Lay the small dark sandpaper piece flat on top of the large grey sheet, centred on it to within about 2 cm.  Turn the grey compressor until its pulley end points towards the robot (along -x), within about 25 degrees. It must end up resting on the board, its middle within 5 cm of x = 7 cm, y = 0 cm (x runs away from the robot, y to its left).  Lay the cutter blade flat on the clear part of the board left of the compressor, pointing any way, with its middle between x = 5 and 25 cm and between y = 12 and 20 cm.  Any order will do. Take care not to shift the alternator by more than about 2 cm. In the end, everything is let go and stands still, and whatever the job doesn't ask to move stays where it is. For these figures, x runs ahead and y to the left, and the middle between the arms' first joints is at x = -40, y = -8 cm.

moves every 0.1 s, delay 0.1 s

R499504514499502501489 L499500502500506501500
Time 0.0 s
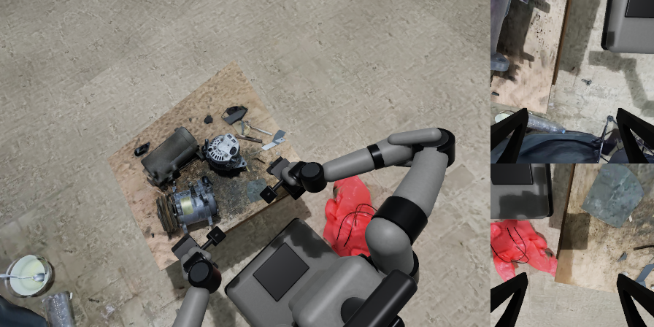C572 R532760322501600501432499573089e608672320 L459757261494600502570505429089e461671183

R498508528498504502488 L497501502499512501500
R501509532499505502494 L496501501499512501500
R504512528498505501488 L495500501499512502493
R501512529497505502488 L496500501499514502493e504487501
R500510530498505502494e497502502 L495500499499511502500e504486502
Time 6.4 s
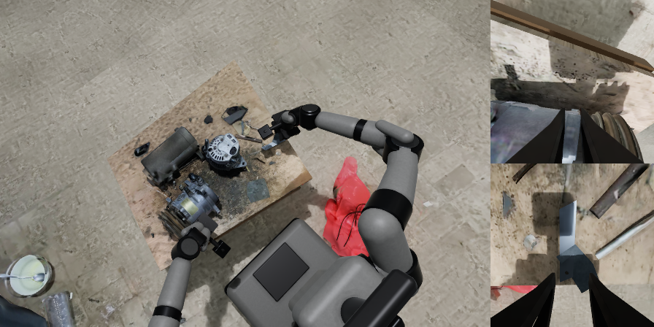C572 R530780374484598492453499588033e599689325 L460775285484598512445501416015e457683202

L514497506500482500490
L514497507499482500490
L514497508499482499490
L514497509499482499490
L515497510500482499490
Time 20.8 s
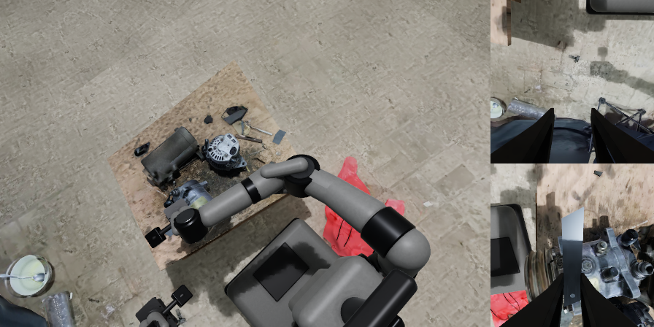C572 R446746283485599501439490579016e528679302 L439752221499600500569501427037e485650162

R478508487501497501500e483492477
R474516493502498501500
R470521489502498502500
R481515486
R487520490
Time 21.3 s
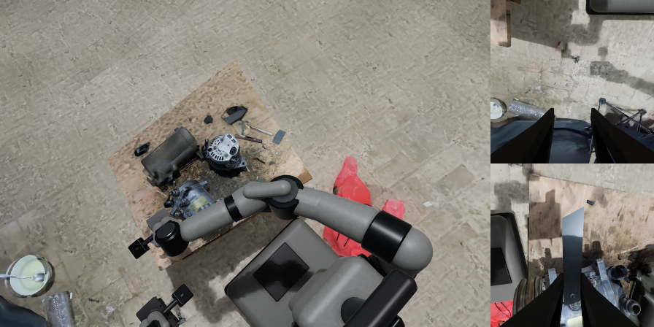C572 R435752280484599503438487577016e520679291 L439752221499600500569501427037e484650162

R487529499500498500500
R489539501
R492526498
R492525494499498501500
R490530496500497501500
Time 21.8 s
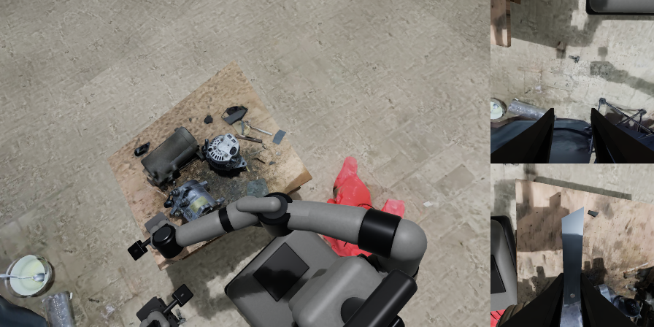C572 R430765281483598504436486576016e516685282 L439752221499600500569501427037e484650162

R492537499
R495527497499499500500
R499523492e498517495
R497520491e501522504
R501522496
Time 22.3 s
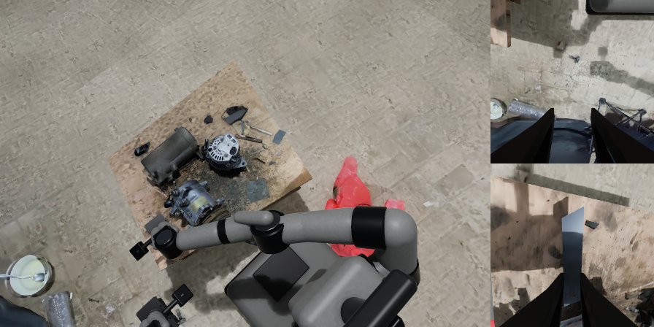C572 R427777281482598505434484573016e513690275 L439752221499600500569500427037e484650162

R504521499
R503513498e504519505
R500510495e504519504
R500510498
R503512497
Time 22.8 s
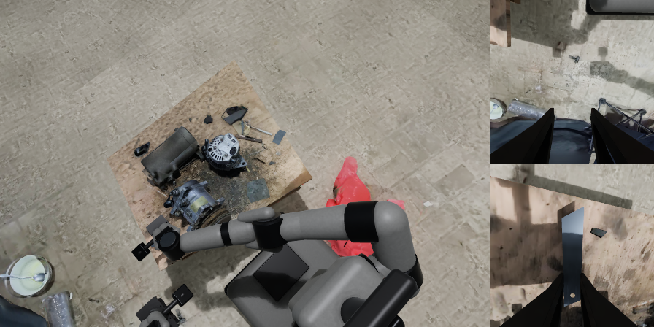C572 R427783282482598505435484574016e514699276 L439752221499600500569500427037e484650162

R502510498
R501509499e504516500
R501508496e505518501
R501508496
R503509500
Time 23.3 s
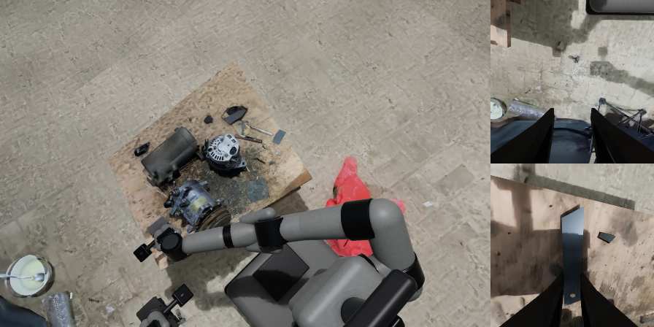C572 R428786282482598505434485574016e515703276 L439752221499600500569500427037e484650162

R501506499
R500505497e502509498
R500503498e503509499
R501504496
R502504500
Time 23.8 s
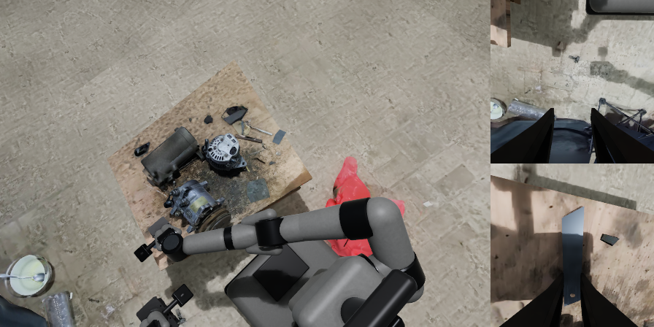C572 R427788281482598504434485574016e515705276 L439752221499600500569500427037e484650162

R502503500
R501502500
R502503501
R502502500
R502502500
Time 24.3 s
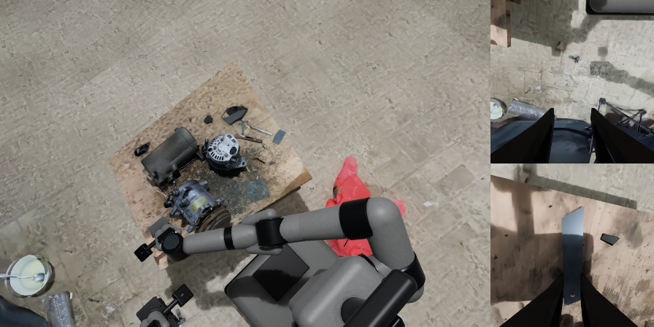C572 R427788281482598504434485574016e515706276 L439752221499600500569500427037e484650162

R502502501
R501502501
hold
hold
R501500499500500500518
R501499499500500500518
